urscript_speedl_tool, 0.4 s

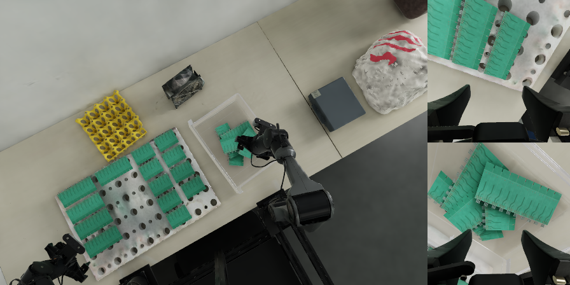R 142 1034 131, -24 97 -6, 91 20 -35, 78. L -468 983 -245, 1 100 -1, 78 -1 -63, 82. Camera 1111, 0 99 15, 100 0 0

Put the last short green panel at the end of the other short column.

speedl(in_tool([0.004, 0.011, 0.076, -0.02, 0.01, -0.02]), a=5) # right
rq_move(55) # right
speedl(in_tool([0.000, 0.000, 0.000, 0.00, 0.00, 0.00]), a=5) # left
rq_move(44) # left
